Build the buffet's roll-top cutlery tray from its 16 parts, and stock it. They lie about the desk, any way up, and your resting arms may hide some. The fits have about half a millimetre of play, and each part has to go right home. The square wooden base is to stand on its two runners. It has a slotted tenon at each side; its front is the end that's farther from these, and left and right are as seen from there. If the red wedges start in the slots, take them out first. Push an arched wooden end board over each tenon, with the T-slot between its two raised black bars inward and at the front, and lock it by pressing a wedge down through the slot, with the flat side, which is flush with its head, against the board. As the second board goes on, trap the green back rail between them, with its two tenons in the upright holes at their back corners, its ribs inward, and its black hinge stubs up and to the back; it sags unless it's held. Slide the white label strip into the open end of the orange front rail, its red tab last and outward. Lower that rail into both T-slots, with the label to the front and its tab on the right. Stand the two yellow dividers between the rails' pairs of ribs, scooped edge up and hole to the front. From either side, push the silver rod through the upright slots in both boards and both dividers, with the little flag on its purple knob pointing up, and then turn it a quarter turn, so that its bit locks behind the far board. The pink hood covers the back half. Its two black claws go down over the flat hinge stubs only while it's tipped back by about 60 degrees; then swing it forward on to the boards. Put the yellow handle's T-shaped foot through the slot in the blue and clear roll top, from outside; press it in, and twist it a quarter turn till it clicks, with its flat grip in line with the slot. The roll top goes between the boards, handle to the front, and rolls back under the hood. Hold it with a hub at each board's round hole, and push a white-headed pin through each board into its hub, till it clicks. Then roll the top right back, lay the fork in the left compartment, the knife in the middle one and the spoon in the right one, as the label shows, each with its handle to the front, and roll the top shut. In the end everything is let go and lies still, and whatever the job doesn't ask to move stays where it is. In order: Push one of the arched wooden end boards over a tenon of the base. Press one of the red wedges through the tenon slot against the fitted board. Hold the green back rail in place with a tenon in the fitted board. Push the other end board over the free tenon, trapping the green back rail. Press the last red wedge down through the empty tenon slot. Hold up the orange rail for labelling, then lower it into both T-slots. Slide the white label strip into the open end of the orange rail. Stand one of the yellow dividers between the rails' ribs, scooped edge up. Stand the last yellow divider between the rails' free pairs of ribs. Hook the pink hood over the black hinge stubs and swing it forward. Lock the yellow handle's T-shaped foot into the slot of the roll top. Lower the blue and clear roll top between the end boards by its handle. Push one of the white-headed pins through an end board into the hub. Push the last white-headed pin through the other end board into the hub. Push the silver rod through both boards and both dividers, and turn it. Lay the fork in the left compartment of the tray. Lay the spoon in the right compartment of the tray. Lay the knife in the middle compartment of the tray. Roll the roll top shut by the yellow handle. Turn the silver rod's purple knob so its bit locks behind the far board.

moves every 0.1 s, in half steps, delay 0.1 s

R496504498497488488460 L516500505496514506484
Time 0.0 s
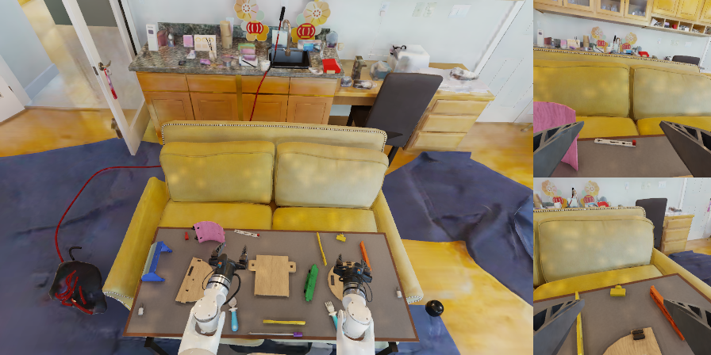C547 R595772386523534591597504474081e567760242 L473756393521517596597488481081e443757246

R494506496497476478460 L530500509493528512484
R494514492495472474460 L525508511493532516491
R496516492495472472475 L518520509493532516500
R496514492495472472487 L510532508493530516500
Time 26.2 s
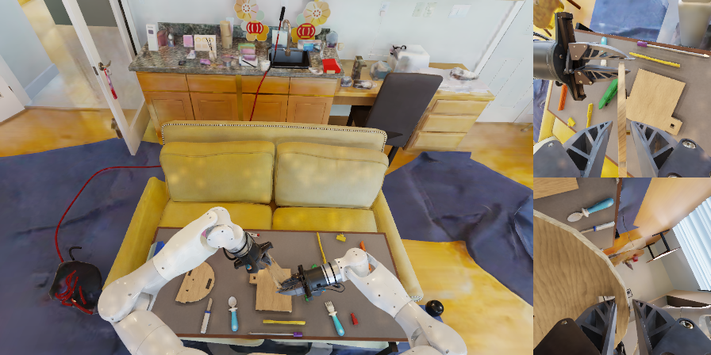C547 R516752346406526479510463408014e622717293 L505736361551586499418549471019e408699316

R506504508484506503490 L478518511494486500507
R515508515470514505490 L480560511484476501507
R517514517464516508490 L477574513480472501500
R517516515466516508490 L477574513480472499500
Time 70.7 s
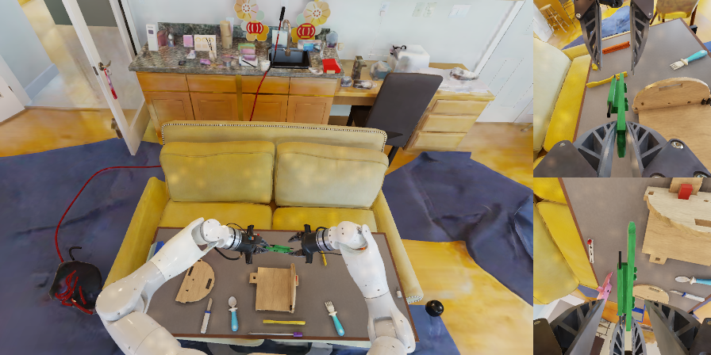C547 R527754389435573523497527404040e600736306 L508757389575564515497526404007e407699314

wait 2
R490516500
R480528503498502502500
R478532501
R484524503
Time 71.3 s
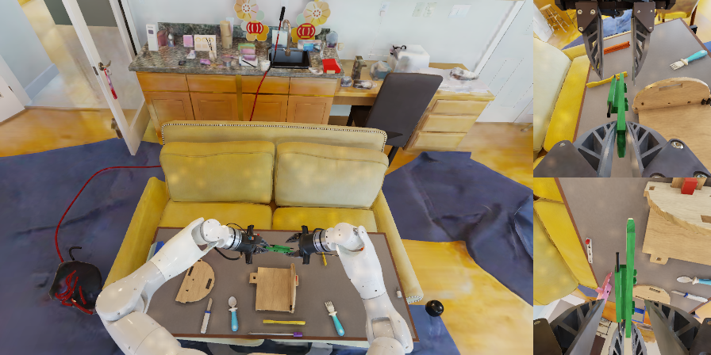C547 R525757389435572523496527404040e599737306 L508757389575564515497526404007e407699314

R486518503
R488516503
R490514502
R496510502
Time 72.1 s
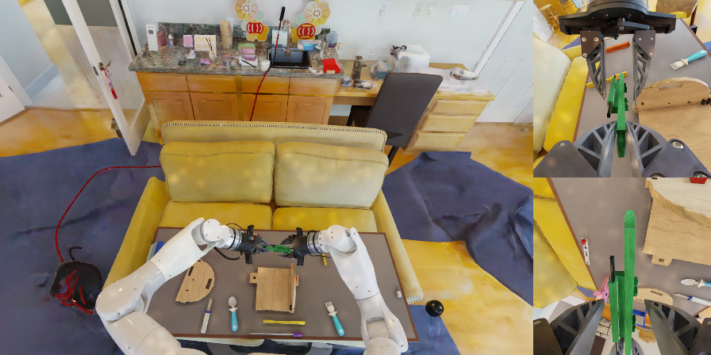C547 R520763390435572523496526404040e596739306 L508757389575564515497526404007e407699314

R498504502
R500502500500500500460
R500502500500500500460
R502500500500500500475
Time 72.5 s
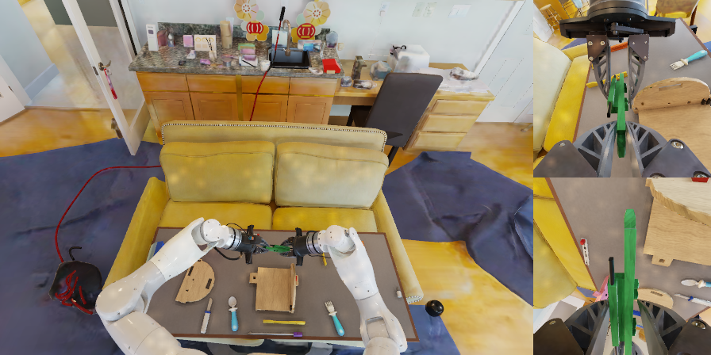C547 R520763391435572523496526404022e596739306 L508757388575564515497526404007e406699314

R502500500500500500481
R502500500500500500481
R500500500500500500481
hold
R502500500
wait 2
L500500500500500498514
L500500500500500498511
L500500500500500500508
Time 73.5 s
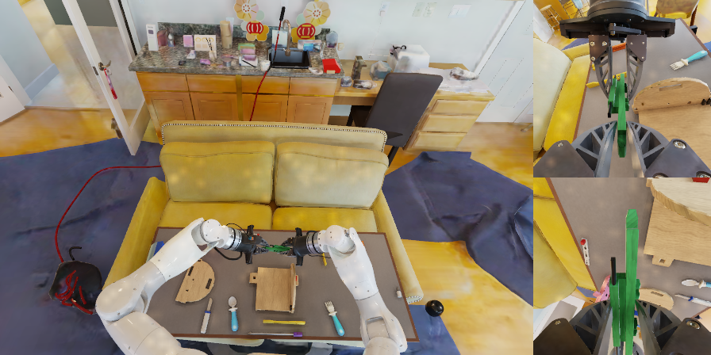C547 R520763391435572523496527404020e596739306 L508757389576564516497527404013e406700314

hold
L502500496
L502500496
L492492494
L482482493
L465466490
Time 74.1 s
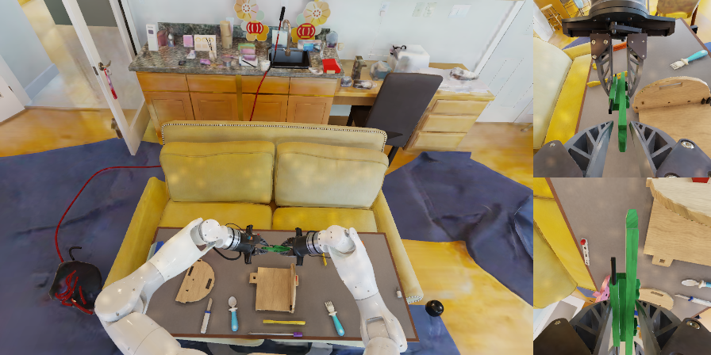C547 R520763391435572523496526404020e596739306 L506756389575564516498526404017e406699313

L453454486
L468466491
R482524503492500496490 L500498494510510508506
R464548508484500491490 L522524491519518515506
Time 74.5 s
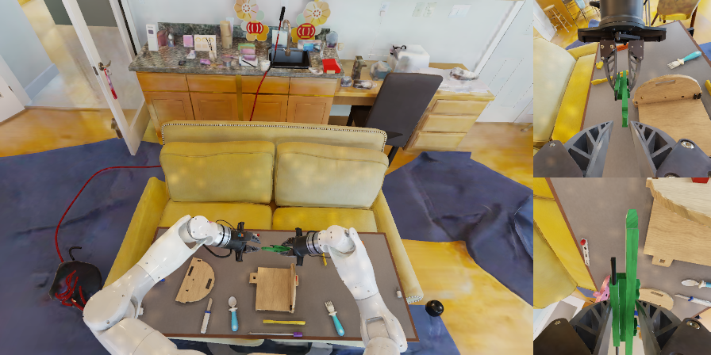C547 R520764391435573522496525403020e595739307 L499750388575564517497528404018e403697309

R464540506486500493490 L524520489515516513500
R470538507488500491490 L505516486511514512500
R466552508485500485490 L487518485513516511500
R456562506483500483490 L481522481515518513500
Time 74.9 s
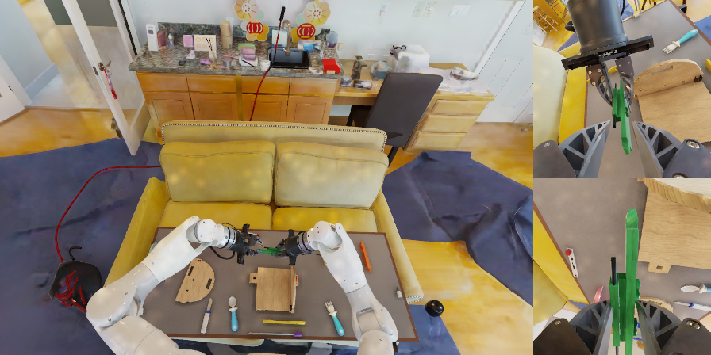C547 R513773392440579514497515401020e589738312 L500754387570569517484538409023e403696310

R474536503490500490490 L487514487508510508500
R482538505491500486490 L489514484508512510500
R480556509489502478490 L481522483515518513500
R474558503489500478490e458470538 L481522481513518513500
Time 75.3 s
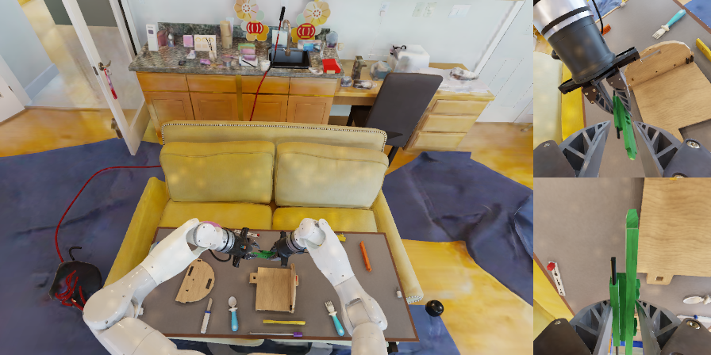C547 R508784393449586507497507400020e581735318 L497758385566573517473544414023e402696308

R488560507491502474490e460466536 L477524481513518515500
R499566514493504468490 L473526479517522517500
R496550508495502476490 L479520481511518514500
R522542499497502482490 L479520479511518514500
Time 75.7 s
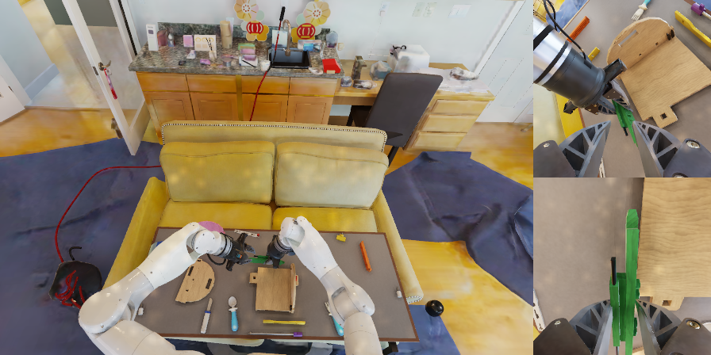C547 R505796394465594502497500400020e572730324 L491762382560578517457549424023e401696306

R546546492499502482490 L473526479515522517500
R536534490499502488490 L479522481509516514500
R512516495e514492503 L479520481509518514500
R500502502e510486508 L469526479515526519500
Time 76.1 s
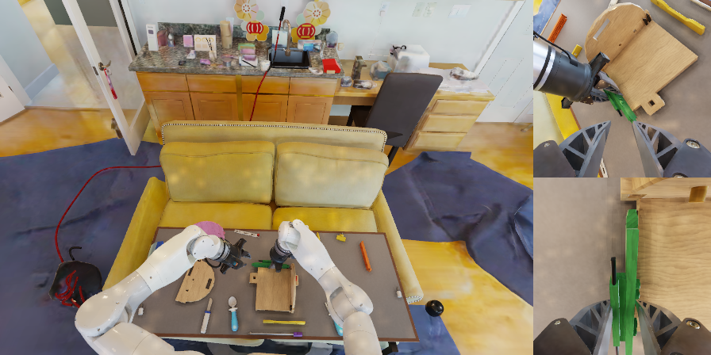C547 R511803393474597500495499400020e571730324 L487767379554583517443550434023e400695304

R506498506 L461532474515528523500
R502498504 L461532474515530523500
L461532476513530523500e493510484
L461532476513528523500e493510484
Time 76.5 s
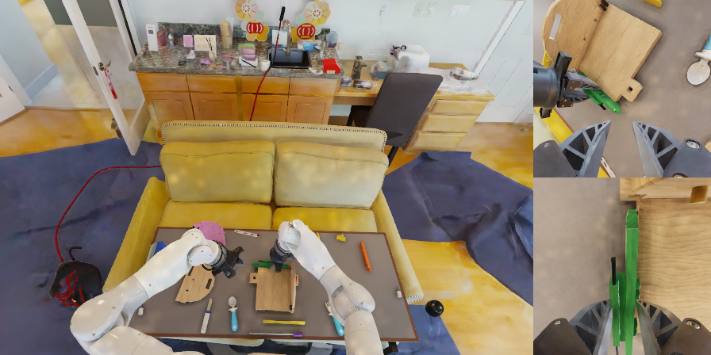C547 R511804393474597501495499400020e572728325 L478773375543589517424546454023e398695301

L461530478513528523500
L459530476511528524500
L457534476509528526500
L457536476509528526500
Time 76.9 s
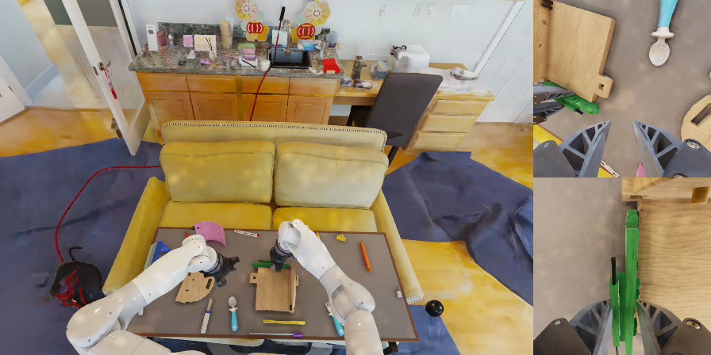C547 R511803393475597501495500400020e572728325 L469778372531593519410535474023e397696298

L457534478509528526500
L457534478509528526500
L457534482507528526500
L455534482507528526500
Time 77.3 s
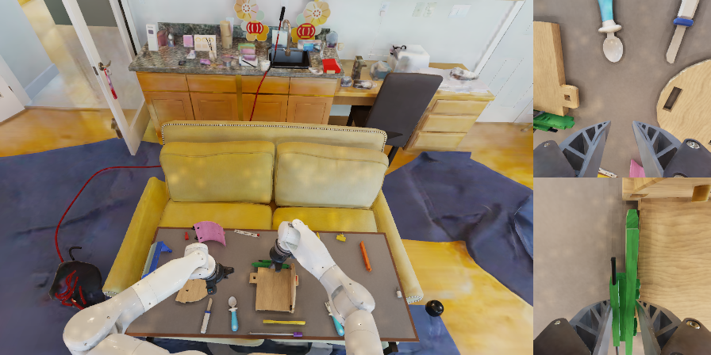C547 R511803393475597501495500400020e572728325 L460785369517596522402518495023e396697296

L455534484507526526500
L463532484505522524500
L477524489503516518500
L486524493502510510500
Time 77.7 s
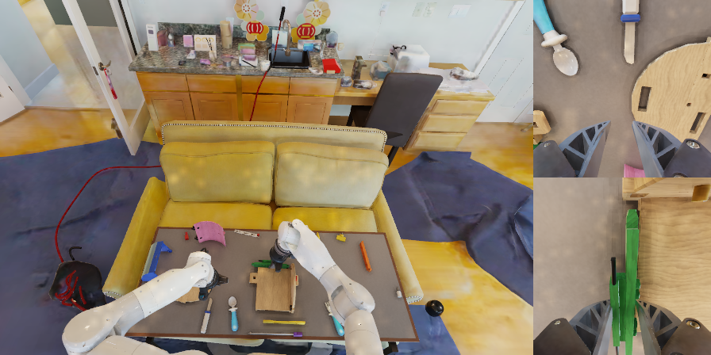C547 R511803393475597501495500400020e572728325 L451791367504597525401501512023e395697294

L490524496500508508500
L490524494500506506500
L492518498500506506500
L492518496500504504500
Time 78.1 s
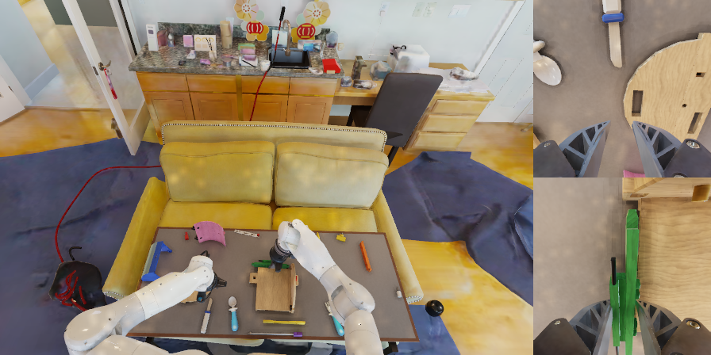C547 R511803393475597501495500400020e572728325 L449795367501596527402496517023e396698294

L494516498500504504500
L494516496500504504500
L494516500500504504500
L496512498
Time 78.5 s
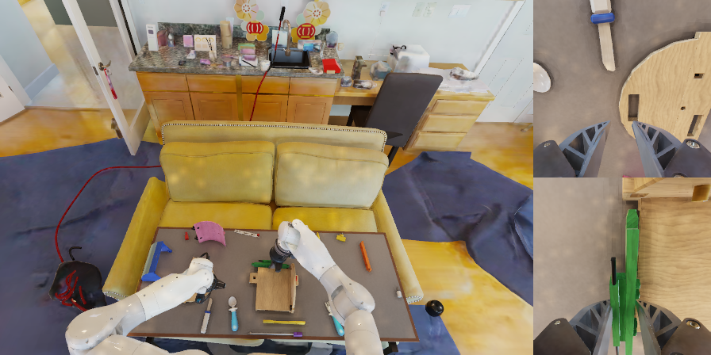C547 R511803393475597501495500400020e572728325 L447797368499596528402493520023e396699295

L498506498
L500502498
hold
L500502498
L500502496
L500502496
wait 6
R504500498
R508500496
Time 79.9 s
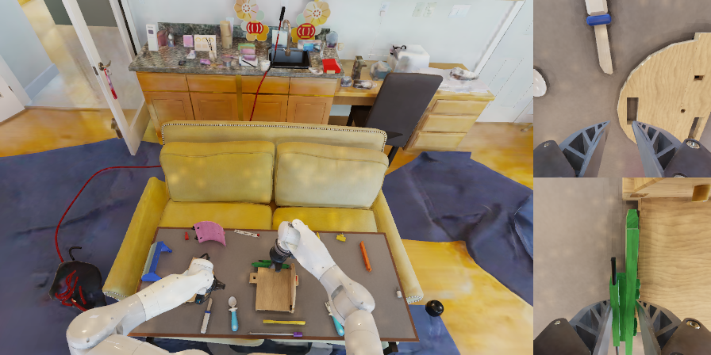C547 R511803393475597501495500400020e573728325 L447798367498596527402492520023e396699295

R512500493498500500490
R512502491
R510502494
R510504494
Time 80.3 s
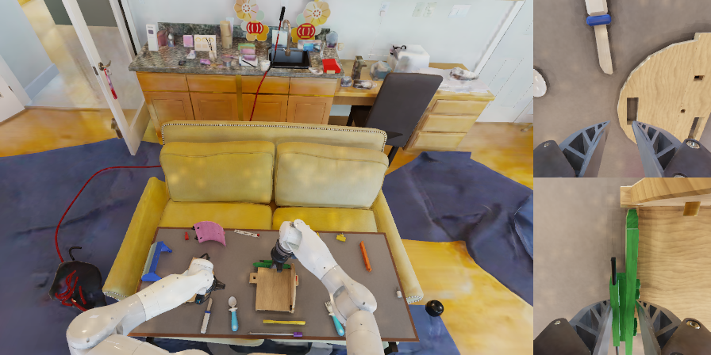C547 R513803393475597501495500400020e574728325 L447798367498596527402492521023e396699295

R510504494 L498522508
R510502496 L497546516
R510502496 L497550514
R508502496 L497542512
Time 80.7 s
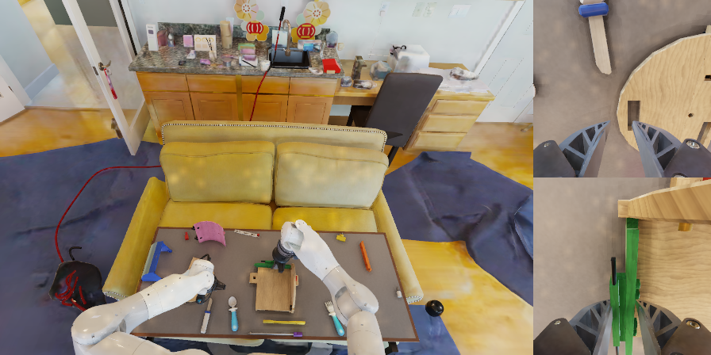C547 R514803392475597501495500400020e575728325 L447804369498596527403492521023e397701297

R508502498 L498530510
R508502498 L498522508
R508502498 L498512506
R508502498 L498506504
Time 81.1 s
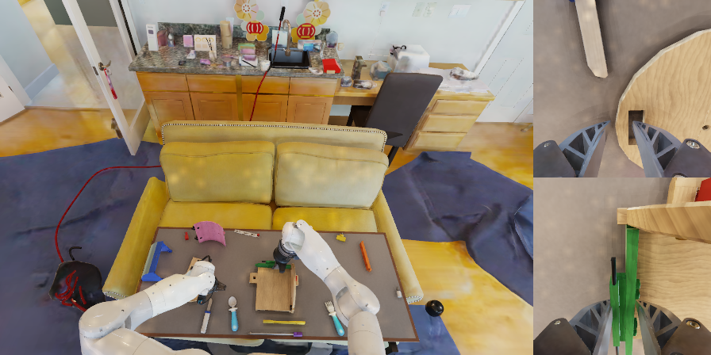C547 R515803392475597501495499400020e576728324 L447809370498596527403492521023e398703300

R506502498 L500502502500498498477
R504502498 L500500502500498498477
L500500502500498498488
L500500502502498498488
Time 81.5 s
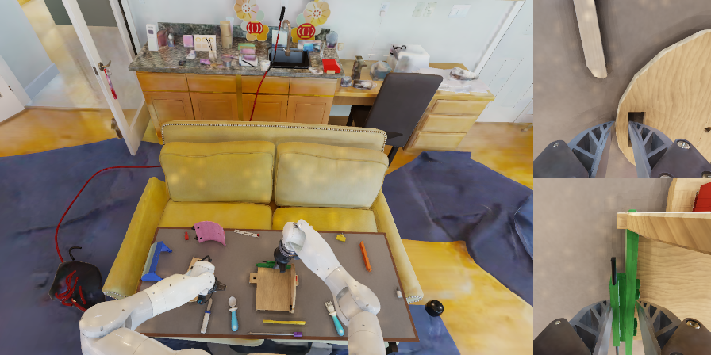C547 R516803392475597501495499400020e576728324 L447810371498596527402493521013e398703300

L500500502502500500488
L500482500
L500466500
L500468508
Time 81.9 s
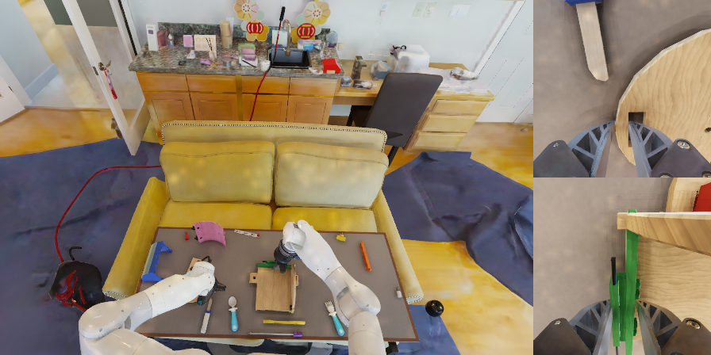C547 R516803392474597501495499400020e577729324 L447808370498596527403493521013e398702299

L500472510
L498472504
L498472506
L500476508
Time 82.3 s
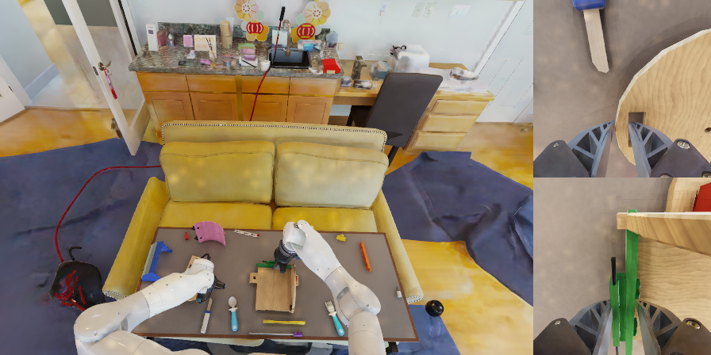C547 R516803392474597501495499400020e577729324 L447804370498596527403493521013e397701298

L500478506
L500478506
L498480506
L498482506
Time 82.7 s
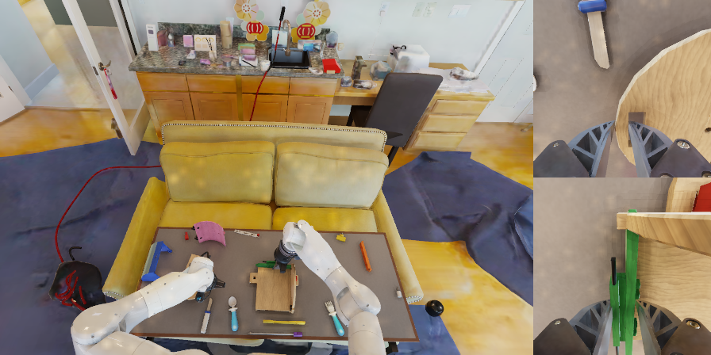C547 R516803392474597501495499400020e577729324 L447800370499596527403493521013e397700297

L498488506
L500492506
L500494506
L500494506
L500494506
L500494506
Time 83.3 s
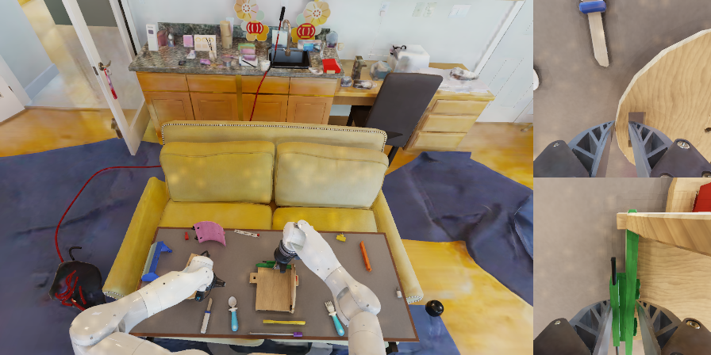C547 R516803392474597501495499400020e577729324 L447799370499596527402493521013e396699297

L500496504
hold
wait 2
L502482500497498482490
L506462500494496466490
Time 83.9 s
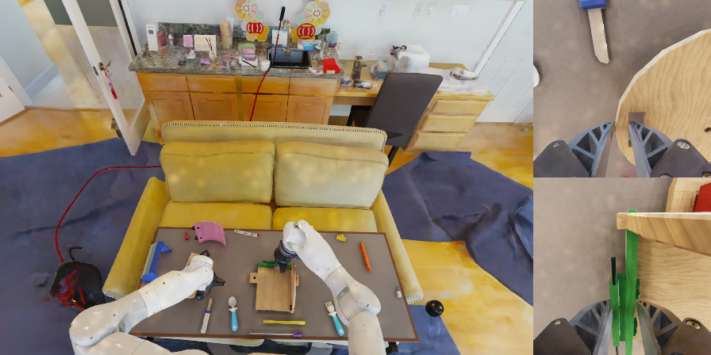C547 R516803392474597501495499400020e577729324 L448798370502596527402496521013e396699295

L496452506496494464490
L500454506496496462490
L500456504496496462490
L498454504496494462490
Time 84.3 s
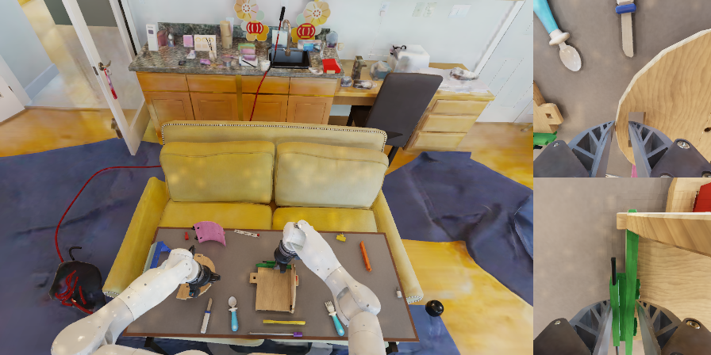C547 R516803392474597501495499400020e577729324 L450789370528593523405523519013e393696287

L500454504494494464490
L500456504494496464490
L506456504496496462490
L506458502496494462490
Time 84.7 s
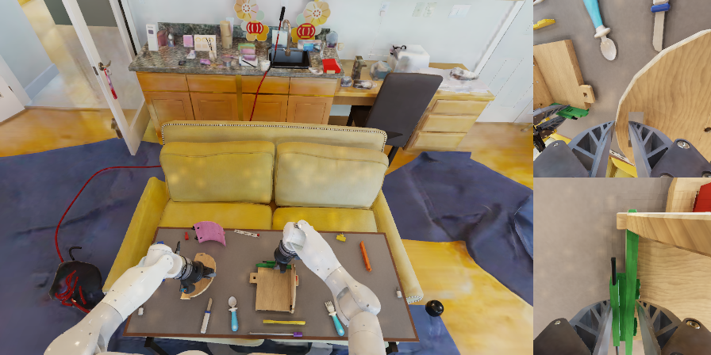C547 R516803392474597501495499400020e577729324 L452779370552583521415550516013e392695282

L512464499494494462490
L518468499492496462490
L526476497492496462490
L534482496494496462490
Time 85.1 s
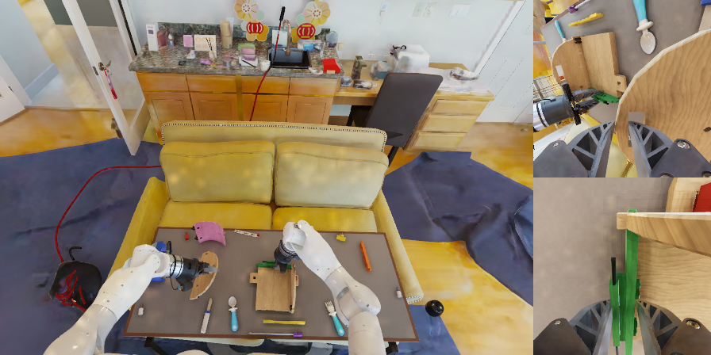C547 R516803392474597501495499400020e577729324 L456770370573566520432572511013e392695281

L540492496494496462490
L542496496492498462490
L544502494492498462490
L542506496494496462490
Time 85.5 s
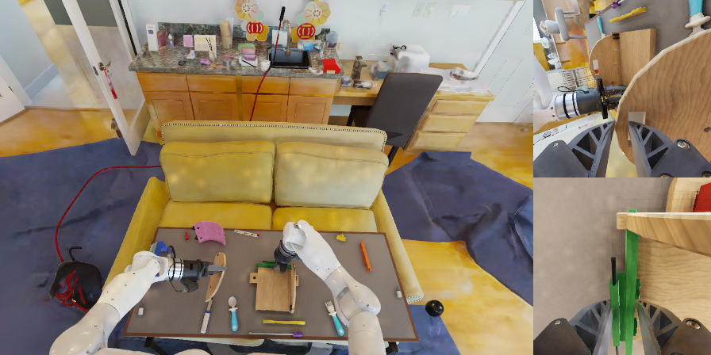C547 R516803392474597501495499400020e577729324 L465766370588544520454589507013e393697286

L544508494492496462490
L544506494492498462490
L544506494492498460490
L542508496492498462490
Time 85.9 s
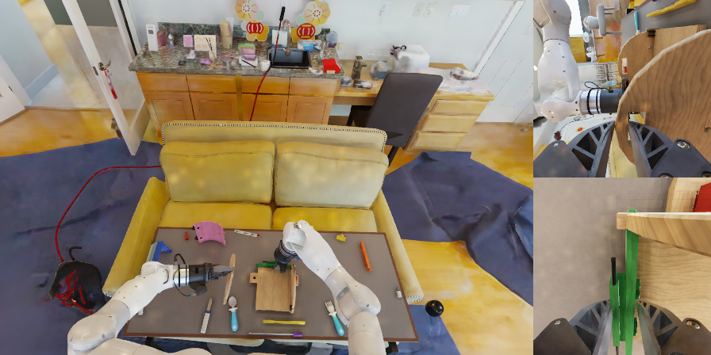C547 R516803392474597501495499400020e577729324 L474766370596518520481598503013e395703292

L524510495495498478490
L512522497498498492490
L508526500500498494490
L514528495498500494490
